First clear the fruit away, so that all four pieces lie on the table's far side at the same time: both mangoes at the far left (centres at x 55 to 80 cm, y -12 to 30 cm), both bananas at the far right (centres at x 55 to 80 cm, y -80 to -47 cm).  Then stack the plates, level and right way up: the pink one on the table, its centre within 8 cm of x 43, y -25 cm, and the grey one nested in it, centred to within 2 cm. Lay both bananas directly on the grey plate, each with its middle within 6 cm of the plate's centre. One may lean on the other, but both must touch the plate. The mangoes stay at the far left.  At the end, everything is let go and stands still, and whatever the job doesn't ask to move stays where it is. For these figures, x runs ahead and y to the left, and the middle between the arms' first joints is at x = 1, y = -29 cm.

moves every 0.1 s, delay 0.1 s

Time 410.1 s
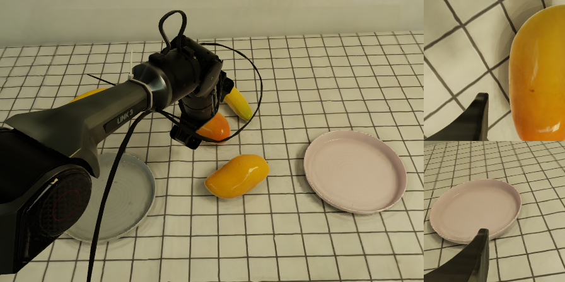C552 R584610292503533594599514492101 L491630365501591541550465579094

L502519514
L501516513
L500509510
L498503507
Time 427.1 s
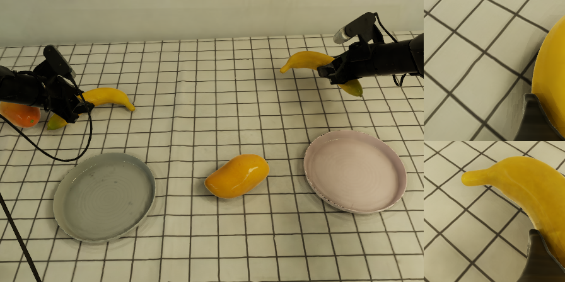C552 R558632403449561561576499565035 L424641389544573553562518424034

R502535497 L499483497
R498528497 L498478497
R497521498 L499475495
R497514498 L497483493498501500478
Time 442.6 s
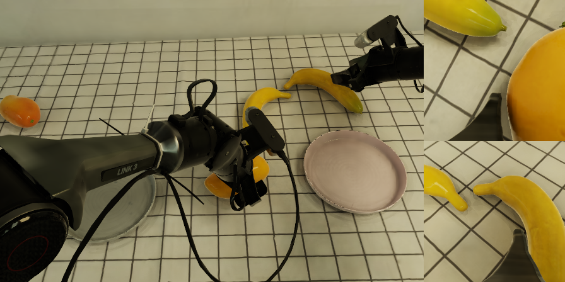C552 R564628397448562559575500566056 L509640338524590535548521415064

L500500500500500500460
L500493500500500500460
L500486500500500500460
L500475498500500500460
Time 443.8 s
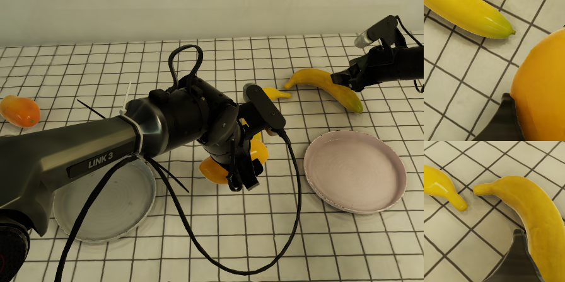C552 R564628397448562559575500566056 L507626337523591535548521415062

L504492498
L504493498
L503495499
L501498499
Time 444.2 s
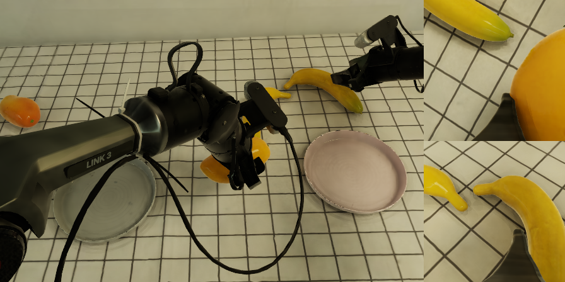C552 R564628397448562559575500566056 L508625337524590536548521415062

hold
hold
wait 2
R494500498498500501508 L495501507
R488500496496500501508 L491500514499499501490
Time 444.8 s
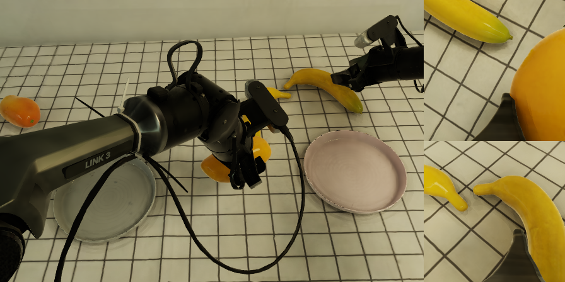C552 R564628397448562559575501566058 L508624337524590536548521415062

R480500493492500501500 L484500525
R473500490490499501500 L477502532499498502490
R468500488489499500500 L472504534498498503490
R466499488488500500500 L471505534498498503490
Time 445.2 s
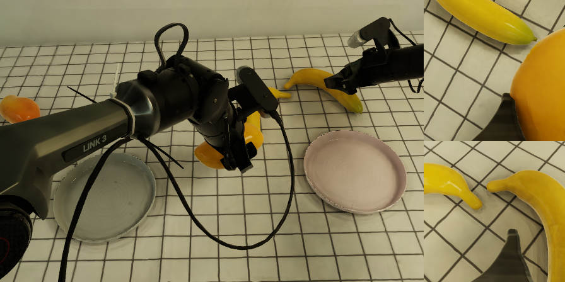C552 R558630393448568552576509564063 L503623345523590536548521415062

R466498487487502499500 L469505533498499502490
R467499487487503498500 L468505533
R470499487487504497500 L467505532
R472500487488505497500 L467505531498499501490
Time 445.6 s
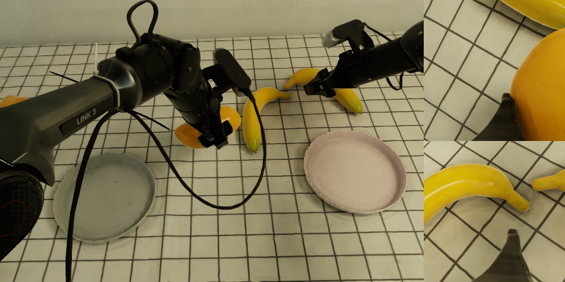C552 R547631388451576542578517560063 L493623356522591535548521415062

R474500487489507496500 L466505530
R475500488489508495500 L465505528
R476499489490509494500 L463505527
R477498490491510493500 L463505526
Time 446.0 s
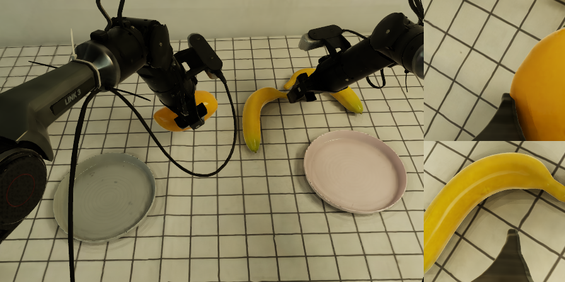C552 R539632382458584534583521551063 L482623366522591534549520415062

R479499490493511493500 L462506525
R480498491494512493500 L462507523500500500490
R482497492495513493500 L461509522
R483496493497514493500 L461511521
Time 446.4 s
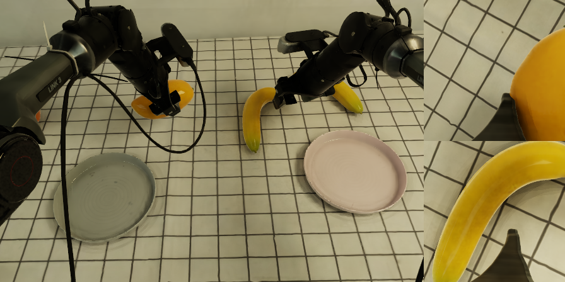C552 R533633378470590530591518538063 L470624374522591535549521415062

R484496495499515492500 L461515520500501500490
R485496496500515492500 L461518519
R485494497502516493500 L466524516
R486496498503516494500 L471528513500501499490
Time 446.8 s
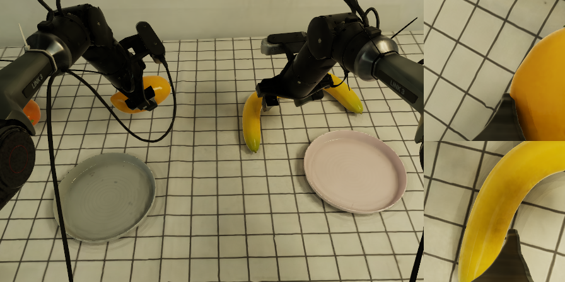C552 R528632375484593532597509522063 L458628380522591535548521415062

R490498499503511496500 L481522508
R490497501504511496500 L489521507
R489497501505513496500 L493523504
R491497502505510497500 L496519502
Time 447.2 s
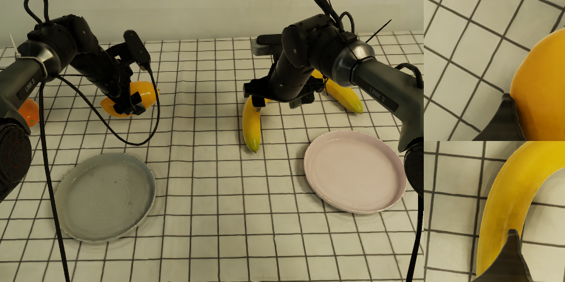C552 R526631375494593537600504507063 L454634382524590536547522414062

R488499501506510497500 L496518501
R486501501507511497500 L496515501
R490501502506509498500 L496512501
R490502503506508499500 L496511500
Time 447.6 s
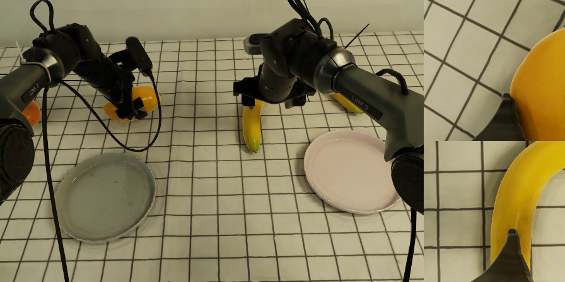C552 R523630374502591542600501494063 L454637382524590536546522414062

R489502503506506499500 L496509500
R489502503507507499500 L496508500
R490502503506505499500 L497508500
R490501504506504500500 L497508500499498500525
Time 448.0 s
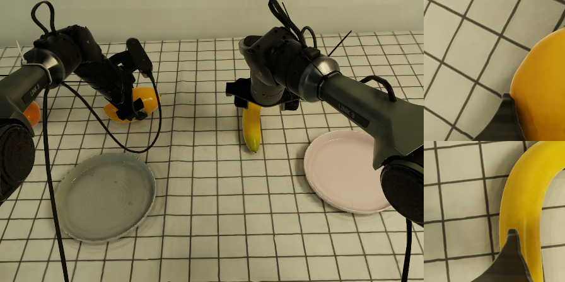C552 R521630374507588547599500486063 L454637382524590536546522414062

R488503503506503500500 L497507499499499500525
R488503503506503500500 L497505499499499500520
R490504502505502500500 L497503500
R493505502 L498502500
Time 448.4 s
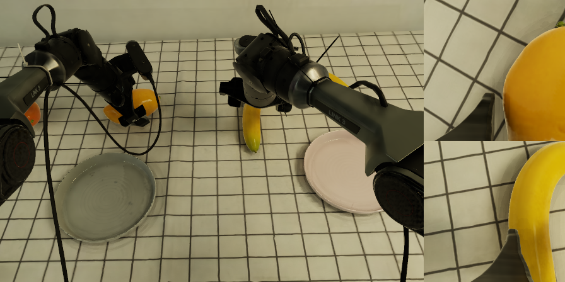C552 R519629374508586551598501482063 L453639382524590535547521414086

R496505502
R496504502
R497504502
R497504502
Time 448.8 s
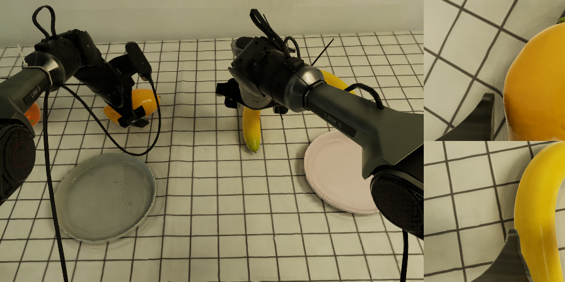C552 R518630374509585552598501482063 L453639382524591535547521414086

R497504502
R498503501
hold
hold
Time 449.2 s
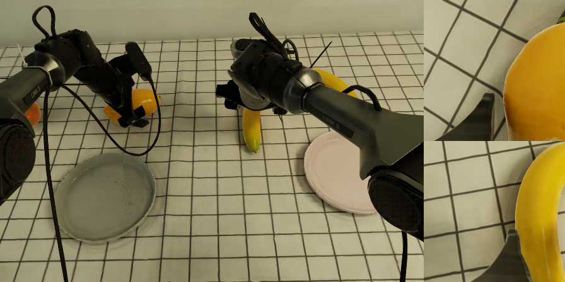C552 R518631374509585552598501482063 L453639382524591535547521414086

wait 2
R496507505 L500497499
R492515510499499500500 L500494498
R493522511 L500492498
R497526509 L500490497
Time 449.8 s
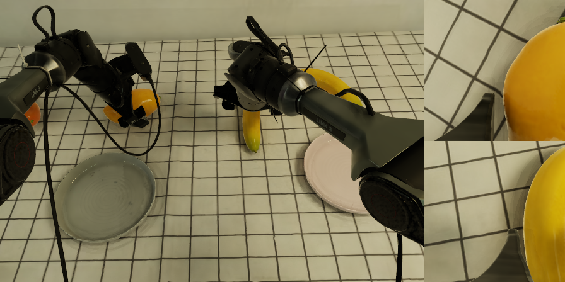C552 R516635377509584553599501483063 L453639382524591535547521414086

R499524506 L500487497
R498520507 L499485497
R499509506 L499484496
R500501505 L499483496
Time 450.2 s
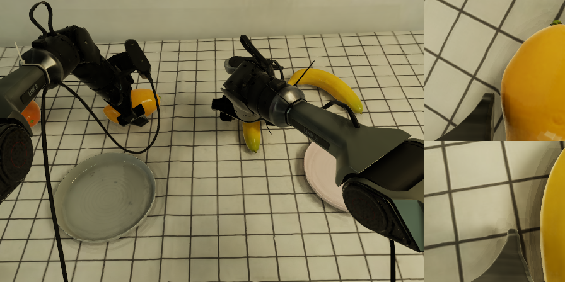C552 R515643378509586551599499484063 L453637381524591535547520414086

R501496504 L498482496
R501495504 L498483495
R501495504 L498482495
R501496503 L497482495
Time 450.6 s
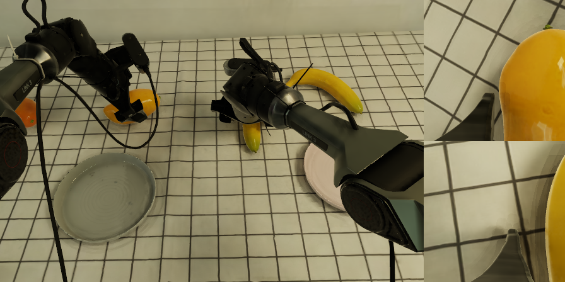C552 R515644378509585552599500484063 L454632380525591535547520414086

R502498502501500501460 L497482494
R501499501500500500460 L497482494
R500500499500500500460 L497483494
R500499499500500500466 L497485494
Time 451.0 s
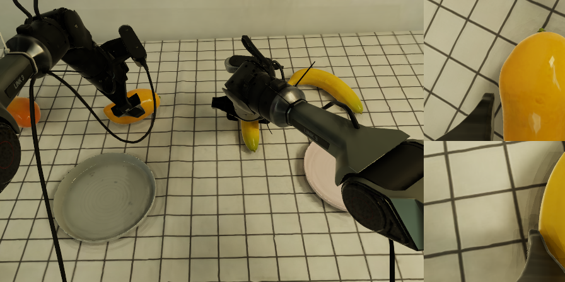C552 R515643379508585552599501484034 L453627379525590535547521414086

R500493498500500500467 L497487494
R500486498500500500467 L497487494
R500477497 L497488495
R500473496 L497489495
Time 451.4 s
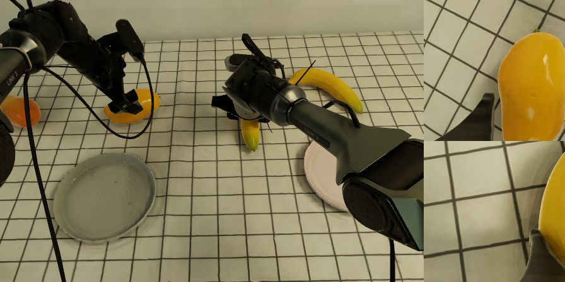C552 R515641379508585552599501483034 L453624378525590535547521414086

R500471497 L497491496
R499478498 L497493497
R499482498 L497494497
R499485497 L497493497
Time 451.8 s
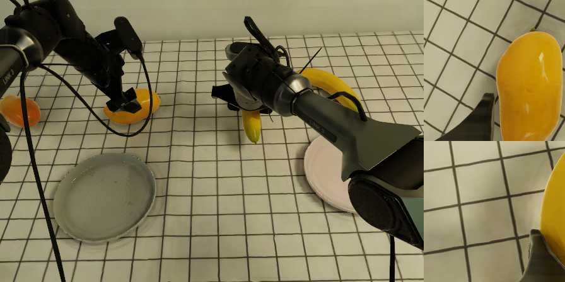C552 R515635378508585552599501483034 L453623377525591535547520414086

R499485497 L498493497
R499484498 L498494497
R498484498 L498495497
R498484497 L498495497
